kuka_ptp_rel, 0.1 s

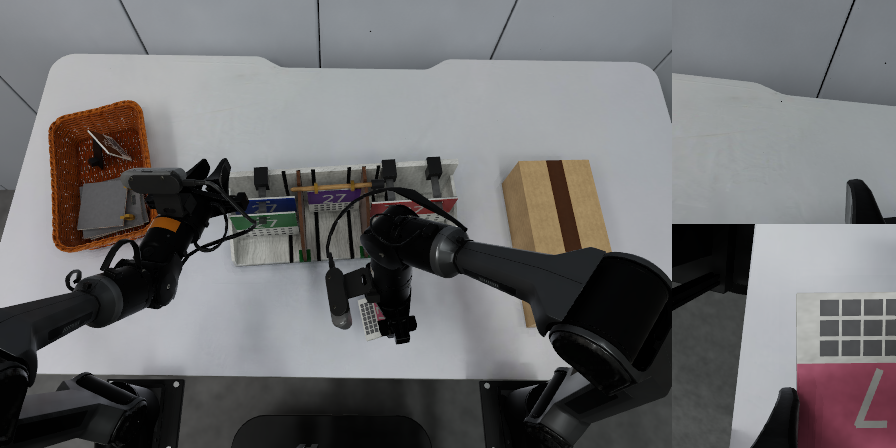R joints 49 102 -57 4 60 -53, 150 -88 108, -21 -7 -97, 96 16 -22, 71. L joints -24 84 -20 -14 -46 -8, 348 188 219, 93 -21 -31, -13 -96 26, 29. Camera -5 3 877, 37 -1 -93, 0 -100 1

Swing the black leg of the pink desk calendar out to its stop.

R: PTP_REL {A1 1.87, A2 0.37, A3 0.18, A4 -2.95, A5 -0.21, A6 0.46}
R: GRIP(30.6)
L: GRIP(29.6)
